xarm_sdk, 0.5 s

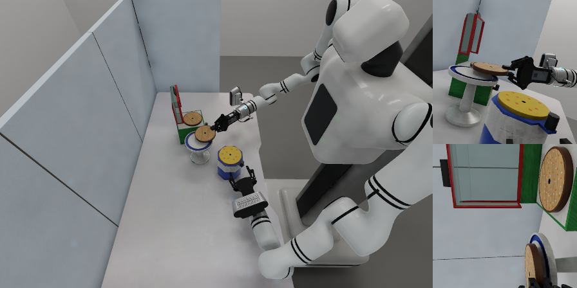R 392 -139 137, 80 59 -9, -7 -6 -100, 9. L 287 43 89, 22 -96 -19, -92 -27 28, 62. Camera 375 431 730, 0 -64 -77, -100 -1 0
right.set_servo_cartesian([392.4, -138.9, 136.8, -95.0, -0.3, -53.4])
right.set_gripper_position(122)
left.set_servo_cartesian([287.1, 42.8, 88.9, 124.5, -70.0, -20.2])
left.set_gripper_position(850)

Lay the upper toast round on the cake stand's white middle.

right.set_servo_cartesian([393.3, -136.4, 130.0, -94.0, -0.3, -53.1])
right.set_gripper_position(0)
